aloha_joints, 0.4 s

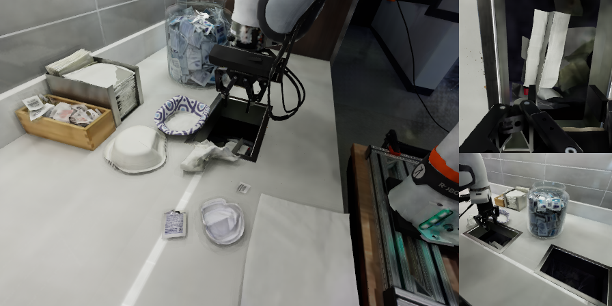R joints -22 7 14 -136 -4 145 82, 506 -65 52, 1 -1 -100, 100 6 1, 58. Camera 364 510 401, 18 -73 -66, -94 -33 11
[-0.378, 0.124, 0.251, -2.377, -0.075, 2.533, 1.427, 0.66]

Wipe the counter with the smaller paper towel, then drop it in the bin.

[-0.375, -0.157, 0.243, -2.388, 0.046, 2.255, 1.331, 1.00]
